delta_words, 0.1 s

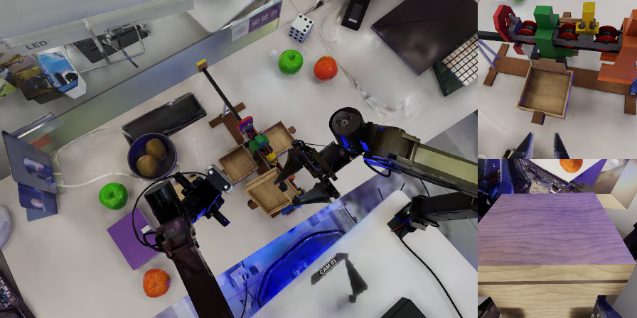R 113 738 105, -77 32 -55, 63 50 -59, 62. L -43 853 142, 47 66 59, 72 10 -69, 16. Camera 1062, 1 97 23, 100 -1 0

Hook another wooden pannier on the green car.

R right 2 up 4 near 3 ccw 1 tipleft 1 close 41 L left 12 up 41 near 10 tipaway 6 ccw 3 tipright 2 open 1
